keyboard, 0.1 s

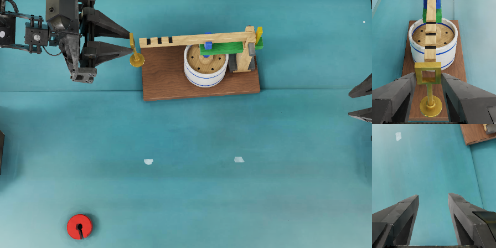R 275 627 210, -60 79 10, 18 0 98, 25. L -108 687 348, 92 39 7, 8 0 -100, 24. Camera 837, 0 96 27, 100 0 0

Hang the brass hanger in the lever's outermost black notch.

L> x24
